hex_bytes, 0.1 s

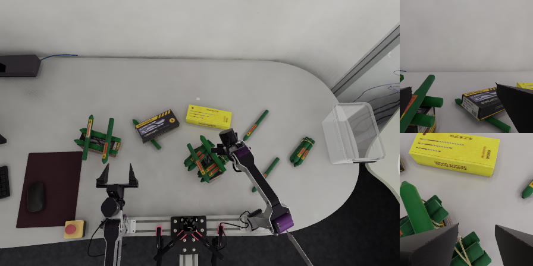R 180 1122 334, -2 91 42, 100 1 3, 39. L -281 1106 240, -1 3 100, 100 -1 1, 88. Camera 1301, 5 94 33, 100 -5 0

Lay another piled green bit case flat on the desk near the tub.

7AA7717BA83C7FF7868D480080080080080080001B
